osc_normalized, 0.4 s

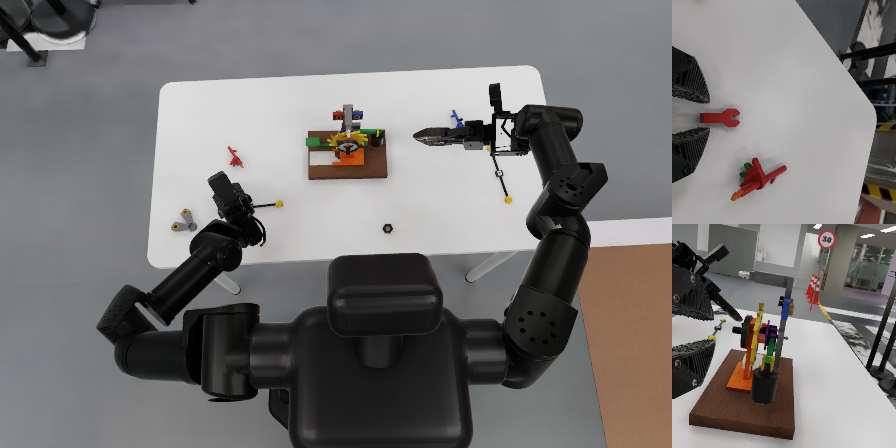R 547 -158 173, 14 95 -29, 17 -31 -94, 18. L 472 373 26, 65 39 -65, 51 -86 0, 23. Camera -24 57 1250, 30 0 -95, -2 -100 -1

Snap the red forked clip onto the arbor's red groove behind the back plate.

[0.000, 0.000, 0.000, 0.000, 0.000, 0.000, 0.63, 0.045, 0.022, -0.045, 0.000, 0.000, 0.000, 0.50]
